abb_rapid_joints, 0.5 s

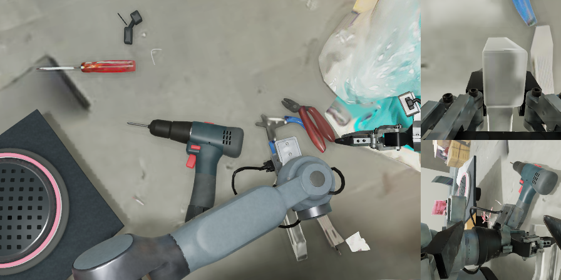R joints -44 14 -42 85 100 -14 -52, 323 -234 252, 31 88 -36, 20 -43 -88, 83. L joints 33 -88 54 -74 -112 12 -75, 275 -128 55, 8 -1 -100, 0 -100 1, 22. Camera 141 76 1336, 22 -7 -97, -28 -96 0
T_ROB_R: MoveAbsJ [-44.3,14.3,-41.5,85.4,99.8,-14.5,-51.5], vmax, fine, tool0;
T_ROB_R: g_MoveTo 83.1;
T_ROB_L: MoveAbsJ [32.6,-87.7,53.7,-74.2,-112.2,12.1,-75.1], vmax, fine, tool0;
T_ROB_L: g_MoveTo 21.8;

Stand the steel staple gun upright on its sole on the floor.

T_ROB_R: g_MoveTo 83.7;
T_ROB_L: MoveAbsJ [32.1,-87.8,54.6,-73.8,-112.6,11.7,-75.2], vmax, fine, tool0;
T_ROB_L: g_MoveTo 0.0;
